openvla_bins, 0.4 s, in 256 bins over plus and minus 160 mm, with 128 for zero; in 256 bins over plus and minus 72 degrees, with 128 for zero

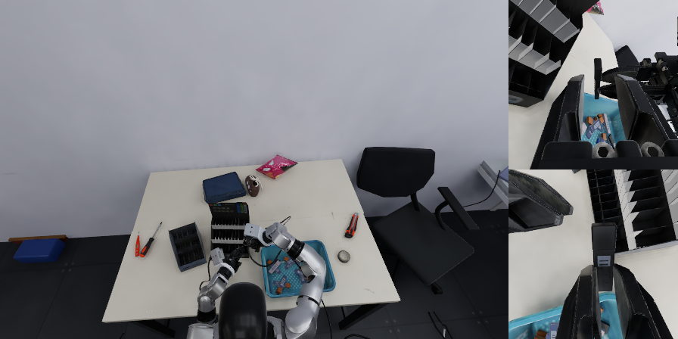R -7 309 966, -55 49 67, 17 -72 67, 15. L -59 318 936, 43 -52 74, 56 -49 -67, 26. Camera 1077, -3 -66 -75

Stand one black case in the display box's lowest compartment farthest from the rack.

128 128 128 128 128 128 0 140 121 144 128 128 128 79
